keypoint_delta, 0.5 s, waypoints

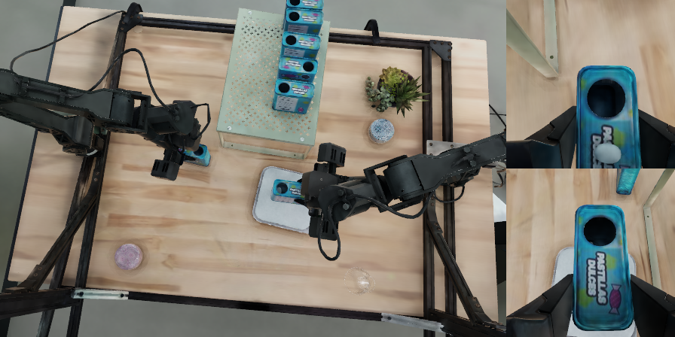R 110 816 123, -62 77 12, 15 -3 99, 36. L -137 918 237, 48 87 -12, -24 -1 -97, 35. Camera 1010, 1 98 21, 100 -1 0

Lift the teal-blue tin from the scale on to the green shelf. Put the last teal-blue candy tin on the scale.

R500487511501500511497500488 L496500469503500513497500490
